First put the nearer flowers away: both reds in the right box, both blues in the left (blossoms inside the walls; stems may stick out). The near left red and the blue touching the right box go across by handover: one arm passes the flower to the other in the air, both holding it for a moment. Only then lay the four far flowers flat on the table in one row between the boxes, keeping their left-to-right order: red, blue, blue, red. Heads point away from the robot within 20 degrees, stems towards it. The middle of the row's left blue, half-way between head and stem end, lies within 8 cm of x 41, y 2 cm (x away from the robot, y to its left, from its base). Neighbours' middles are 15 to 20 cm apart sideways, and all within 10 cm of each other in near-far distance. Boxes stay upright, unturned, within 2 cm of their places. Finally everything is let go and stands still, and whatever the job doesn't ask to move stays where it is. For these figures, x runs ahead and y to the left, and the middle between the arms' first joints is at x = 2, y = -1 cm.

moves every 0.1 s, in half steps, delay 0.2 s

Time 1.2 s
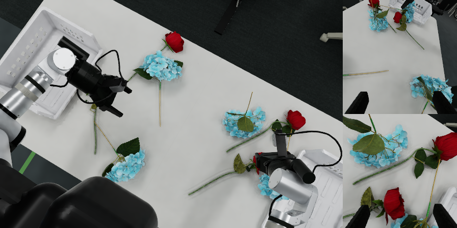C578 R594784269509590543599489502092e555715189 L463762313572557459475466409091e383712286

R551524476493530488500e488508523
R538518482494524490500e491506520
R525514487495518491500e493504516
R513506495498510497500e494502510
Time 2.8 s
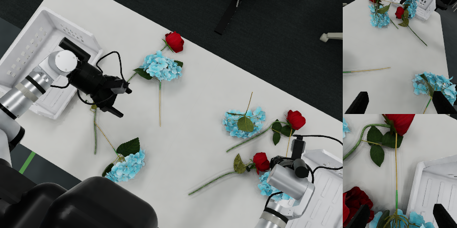C578 R610791262533590529593475473092e551717195 L462766313568563462476471407091e382711287

L454590497547520532500e475474508
L447588490550528529500e472470507
L447576478550534521500e471468506
L451562464547540512500e467464503
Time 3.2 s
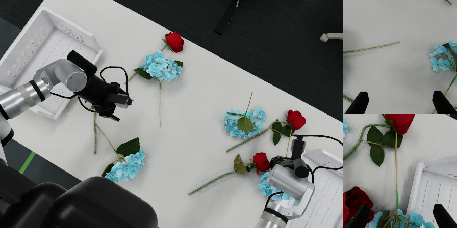C578 R610791262533590529593475473092e551717195 L455783314549585480469495405091e378706288

L454550443539544502500e467464503
L456538426530544499500e468464501
L459524412520540495500e472466500
L465510407511536491500e474468499
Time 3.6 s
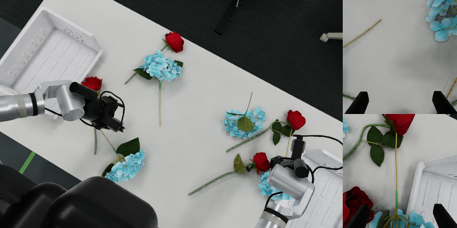C578 R610791262533590529593475473092e551717195 L446796304542591497441525423091e372699289

L468502412504532491500e478472499
L476498428502522492500e485478498
L483498456500512496500e490486499
L490500480499506498500e496494500
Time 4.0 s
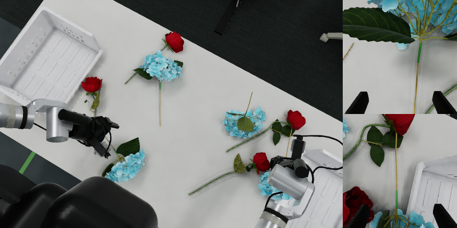C578 R610791262533590529593475473092e551717195 L441797289547588493429533438091e368694289

L495500496
hold
hold
hold
